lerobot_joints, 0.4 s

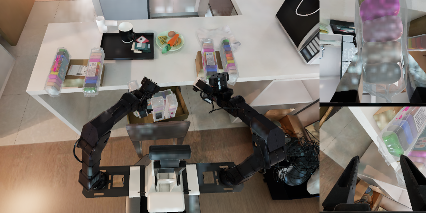R joints 20 98 -73 17 -14 -45, 393 -228 148, 78 2 -62, 54 -51 66, 56. L joints -40 116 -98 42 37 130, 381 132 137, 75 20 -63, -31 95 -6, 43. Camera -88 37 844, 47 -3 -88, -3 -100 1
{"right_j1.pos": 20.1, "right_j2.pos": 98.0, "right_j3.pos": -73.1, "right_j4.pos": 17.5, "right_j5.pos": -14.0, "right_j6.pos": -45.3, "right_grip.pos": 55, "left_j1.pos": -40.0, "left_j2.pos": 116.1, "left_j3.pos": -98.5, "left_j4.pos": 42.4, "left_j5.pos": 37.2, "left_j6.pos": 130.1, "left_grip.pos": 43}

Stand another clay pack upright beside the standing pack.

{"right_j1.pos": 15.7, "right_j2.pos": 100.0, "right_j3.pos": -78.0, "right_j4.pos": 18.4, "right_j5.pos": -12.5, "right_j6.pos": -18.8, "right_grip.pos": 56, "left_j1.pos": -44.2, "left_j2.pos": 120.1, "left_j3.pos": -86.7, "left_j4.pos": 28.9, "left_j5.pos": 38.1, "left_j6.pos": 133.1, "left_grip.pos": 0}
